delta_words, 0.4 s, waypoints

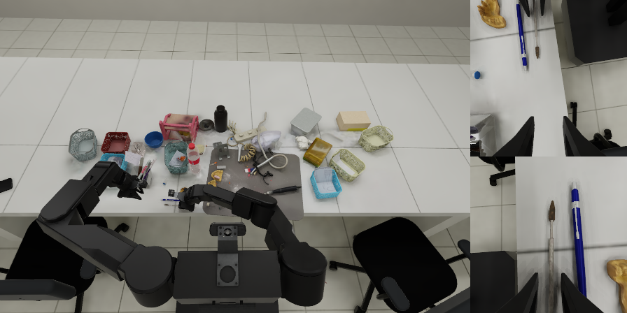R -232 1197 539, -55 84 3, 7 0 100, 21. L -403 1092 538, 41 91 -5, -13 0 -99, 27. Camera 1212, 2 82 57, 100 -3 0

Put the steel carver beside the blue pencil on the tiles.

R right 4 up 26 away 2 tipaway 0 open 2 L right 0 tipaway 0 open 2
